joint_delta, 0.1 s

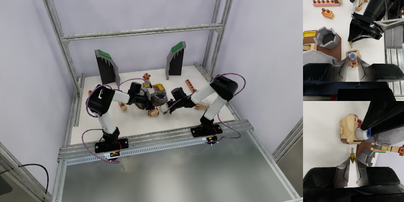R joints 46 76 19 19 -11 -73, 229 -72 42, 40 69 -60, 65 25 72, 15. L joints -41 80 36 10 36 26, 212 8 87, 12 -87 -47, -99 -11 -4, 26. Camera -687 178 999, 72 -13 -69, -18 -98 0

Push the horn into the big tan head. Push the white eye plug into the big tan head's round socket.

R500500500500500500485 L486500468529459476474
